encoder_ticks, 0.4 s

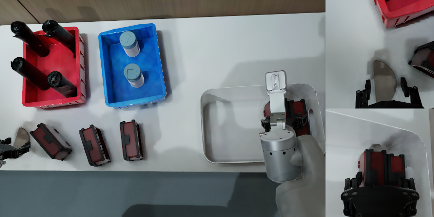R joints 76 40 -95 -49 86 44 -20, 632 -438 84, 47 -31 -83, 6 -93 37, 69. L joints -79 48 112 -71 -106 26 11, 554 331 31, 46 -9 -88, -17 -99 1, 59. Camera 459 -194 861, 25 10 -96, 4 -100 -9
2912,2505,965,1492,3031,2550,1822,69,1151,2594,3323,1242,836,2348,2170,59

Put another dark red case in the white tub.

2979,2583,1000,1364,3074,2634,1798,71,1150,2594,3323,1242,836,2349,2170,60
